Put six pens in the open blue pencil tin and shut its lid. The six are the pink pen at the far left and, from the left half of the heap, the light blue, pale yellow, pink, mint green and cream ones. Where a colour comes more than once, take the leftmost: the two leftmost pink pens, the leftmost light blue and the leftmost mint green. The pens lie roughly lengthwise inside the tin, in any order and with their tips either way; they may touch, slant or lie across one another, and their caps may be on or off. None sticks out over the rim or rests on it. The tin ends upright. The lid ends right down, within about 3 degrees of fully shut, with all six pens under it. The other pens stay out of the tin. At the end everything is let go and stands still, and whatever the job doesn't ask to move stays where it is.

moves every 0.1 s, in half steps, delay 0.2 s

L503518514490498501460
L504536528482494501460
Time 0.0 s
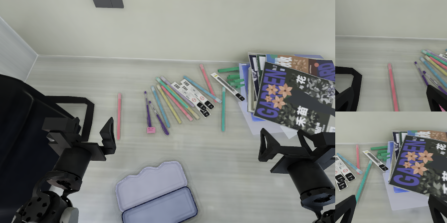C566 R572602283503539592600502496089e559591124 L453600290505534594600497496089e451592132

L511556551472490504460
L518570565464488502474e524536601
L518574571462488500490e524534613
L512568573464488500500
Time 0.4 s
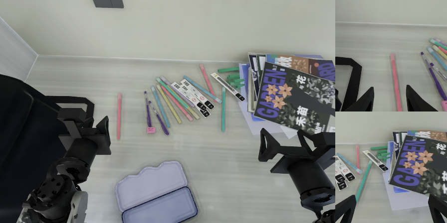C566 R572602283503539592600502496089e559591124 L454612296498553585600500502031e454595142

L503558564472490500500
L505548556480492497500e514512581
L498534540490496499500e489508553
L494526528
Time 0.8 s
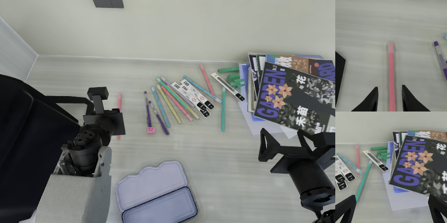C566 R572602283503539592600502496089e559591124 L457625309494569572600500509029e458600159

L493516512
L498506506
hold
hold
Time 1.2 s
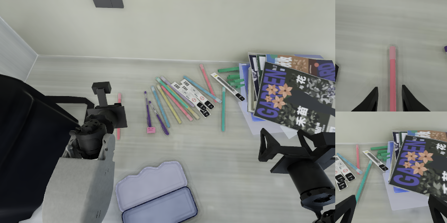C566 R572602283503539592600502496089e559591124 L455629312493570571600501509029e457600165

hold
L500510506
L503520510
L503526512
L503524510e474502509
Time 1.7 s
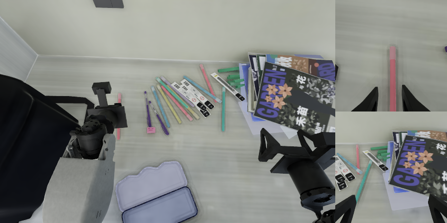C566 R572602283503539592600502496089e559591124 L455630312493570571600501509029e456600165

L505514512e468502510
L498508508
L490508507
L496510506
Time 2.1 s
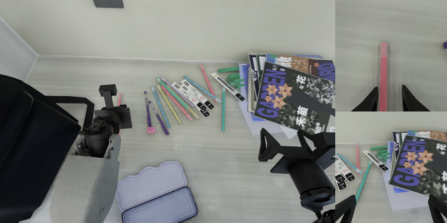C566 R572602283503539592600502496089e559591124 L457634313494571571600500508029e454601167

L498514508
L499514510e474500509
L498506508e474500507
L494504502
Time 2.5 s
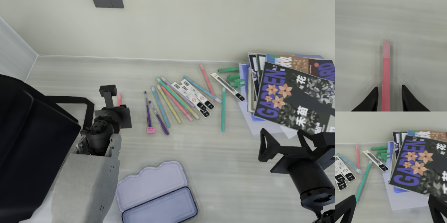C566 R572602283503539592600502496089e559591124 L457636314493570571600500509029e453601167

L498506500
L500504500
L498504500
L498504498
L500504500
hold
L500504500
L500504498500500500471
L500504498500500500471
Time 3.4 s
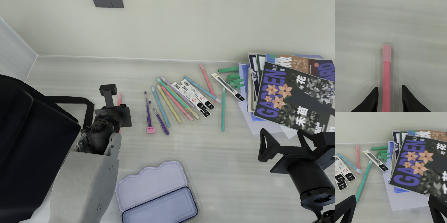C566 R572602283503539592600502496089e559591124 L457636315493570571600501509029e450601168

L504502498500502498485
L502500500500500498491
L502500500500500498491
L504500500500500498491
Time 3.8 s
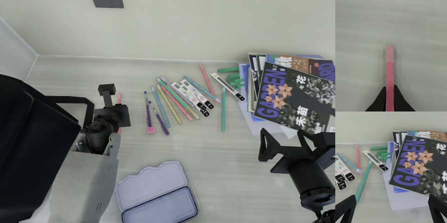C566 R572602283503539592600502496089e559591124 L455636315492570571600501510009e450601168

L504486500
L504472500
L502454500
L500442502e486500505
L509428485502512506491e450498493
L514422469503526512491
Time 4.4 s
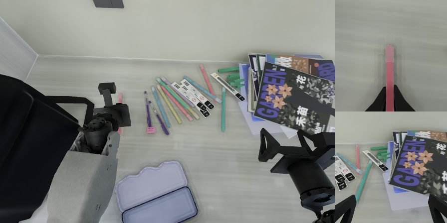C566 R572602283503539592600502496089e559591124 L457631314494571570600499509009e447600168

L527444436505542516491
L537478408505548520491
L550506383503556524491e326452439
L559506373505562524491e313436448
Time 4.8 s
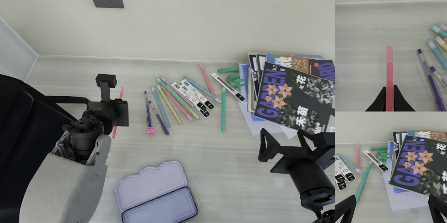C566 R572602283503539592600502496089e559591124 L463619309503569572599505491009e436599166

L565496366509568524491e304420463
L574496352511576525491e296406475
L581496337516584527491e295394487
L590500321516590527491e300384499
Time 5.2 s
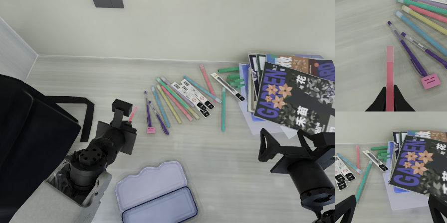C566 R572602283503539592600502496089e559591124 L471622294515569570593514466009e415593158

L594502309519594527491e308378508
L599506294519600527491e319376520
L599508290523602525491e337380529
L599510288525604525491e356388536
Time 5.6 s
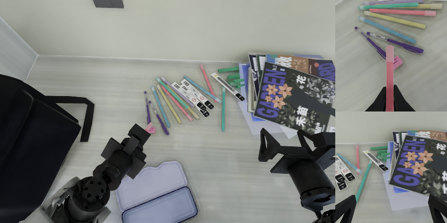C566 R572602283503539592600502496089e559591124 L483621277532566568575527439009e394582158

L588522305523592519491e389410530
L573532328519576515491e423432522
L544532381513548509491e458462508
L515524449504514504491
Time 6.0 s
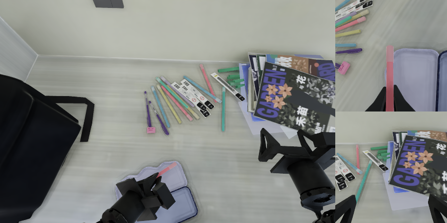C566 R572602283503539592600502496089e559591124 L498626247554564555537540416009e380572160

L504500506506496500491
L506492506
L504492502
L504492502
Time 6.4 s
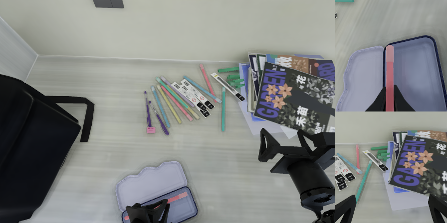C566 R572602283503539592600502496089e559591124 L500630240557565551530542414009e377568160

L504492502
L502490504
L502494502
L502496500
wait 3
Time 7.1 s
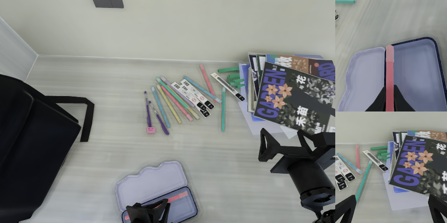C566 R572602283503539592600502496089e559591125 L500629241557564552530542415009e377569160

L498504502
L494508504500498500491
R478506507496496500460 L496514504
R455512516494492500460 L498520502
R422516530490488501460 L500514500500498500514
R406520541486486499470 L500506500500498500505
R393520550484482497485e504526568 L498476500
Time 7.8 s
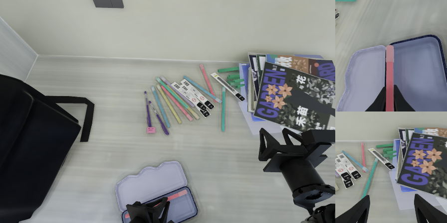C566 R566604284499542591600503500047e559592127 L500631242556563553531543415010e378569160

R387520554484482497500e502528578 L498450500
R383522554484480497500 L477426513499486490500
R436512536492490496500 L471454512497484490500
R434512538492490496500 L458458508495478488500
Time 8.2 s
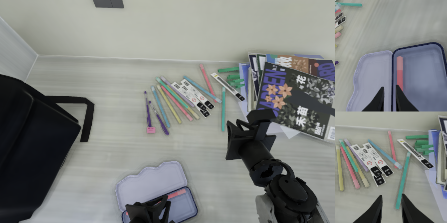C566 R539610293486554583599503514023e558597140 L499621244556561556537542417014e376568159

R461510522494494496500 L474478495493486490500
R422516534490488499500 L455472512499478486500
R447504525494492498500 L458486510499482488500
R424514534490488497500e491510565 L433480528499472488500
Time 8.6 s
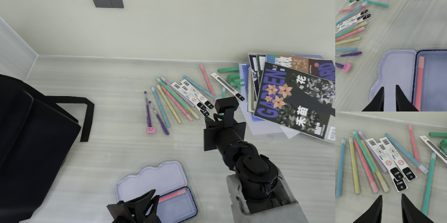C566 R530613298484559579598501520023e557599149 L493615246553558562550538422014e374564154

R449506523494492498500e500506544 L454490506495482488500
R428514536490488497500 L439484517499474486500
R457506524494494496500 L455490510501482490500e500482462
R430514536492490496500 L433476528505470486500e503482454
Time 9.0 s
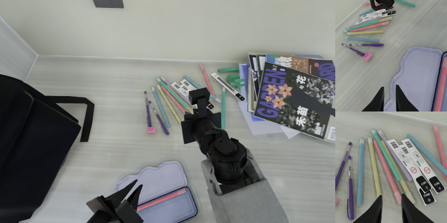C566 R515616303478565573596502527023e553600160 L481611252547553571567532433014e372558148

R414520543492488496500 L419474528505462478500
R403536551488484495500e477498591 L406472531505456476500
R433530554494492498500e486496577 L416476531507466484500
R465534554 L431482524503474486500
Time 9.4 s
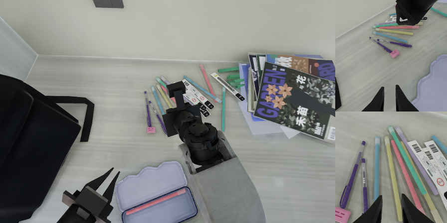C566 R502622308476570567594500534023e550600169 L466604260535544583583527451014e372555141

R490534541 L449486519502486492500
R491534525 L461488514
R495516512 L480496505e477478513
R498500508e509500512 L494502498e483484515
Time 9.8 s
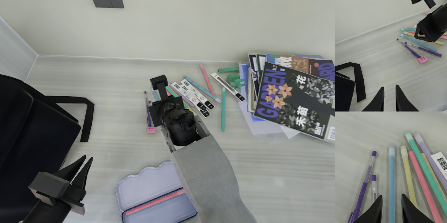C566 R494629316474572565593501537023e548600179 L453599265524538589592521466014e372553136

R498492506e510500507
R500492506
R502496504
hold
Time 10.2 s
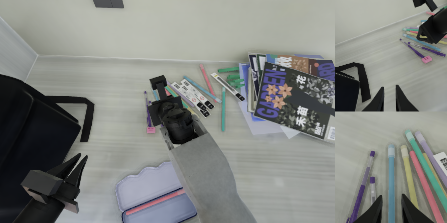C566 R493630317475572565593500536023e548600181 L451599266525538589591522465014e370550138

hold
R498510504
R496520506
R496526506
R496524504e517500511
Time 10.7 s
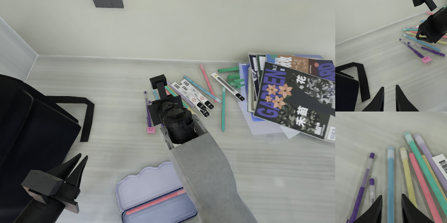C566 R493630318475571565593500536023e548600181 L451599266525538589591521465014e370550138

R496520504e521500513
R502510506
R506510506
R502512506
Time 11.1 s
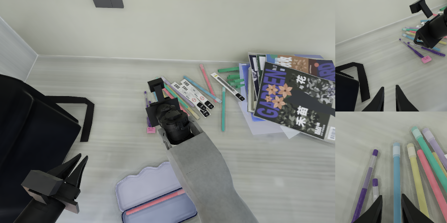C566 R492635318474571565593501537023e550600183 L451599266525539589591521465014e370550138

R498516504
R498514504e517500511
R498512500e517500511
R500500500500500500500
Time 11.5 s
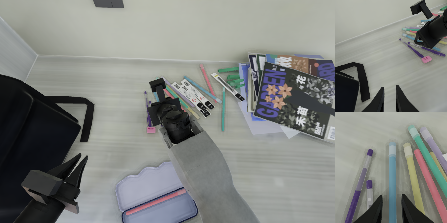C566 R492636319474571566593501536023e551599184 L451599266525539589591521465014e370550138

R500500500
hold
R498502498
hold
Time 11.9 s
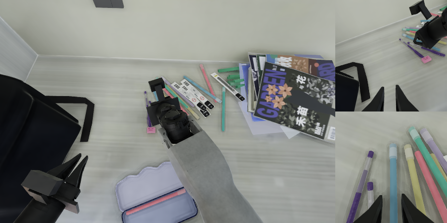C566 R491636320474570566593501536023e552599185 L451599266525538589591521465014e370550138

R500508498
R500514496498500498500
R502518496
R504522496e516500507
R504522496e521500509
R508520496
R508518496
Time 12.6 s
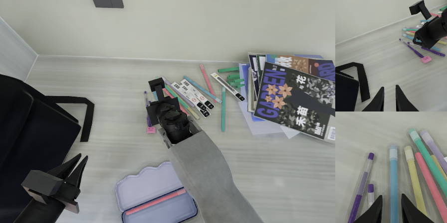C566 R491636320474569567593501536023e553599186 L451599266525538589591521465014e370550138

R508518496
R508518496
R508518496
R508518496
R508518496
R508518496
R508518496496500496476
R508518496496500496476
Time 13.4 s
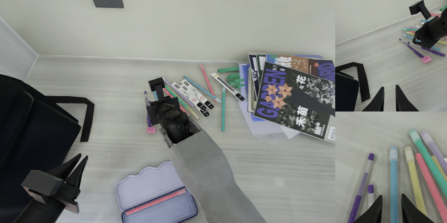C566 R491636320473569567593501536023e555599187 L451599266525539589591521465014e370550138

R512520495496500494490
R512520495496500496491
R512518495496502496491
R512518495498502496491
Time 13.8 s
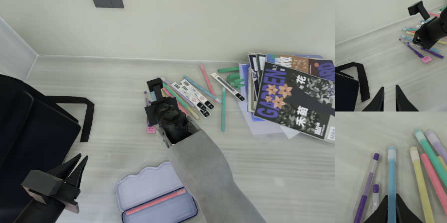C566 R489636320472570566593502537009e555599187 L451599266525539589591521465014e370550138

R512496495
R512476495
R510460495
R502448500
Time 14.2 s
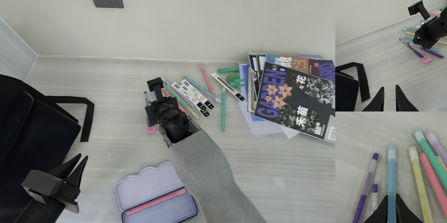C566 R490635319473571565593502537009e555599187 L451599266525539589591521465014e370550138

R499440482500486500491e547498513
R498432466500472500491e587496521
R507452440502456498491
R520478423504450496491
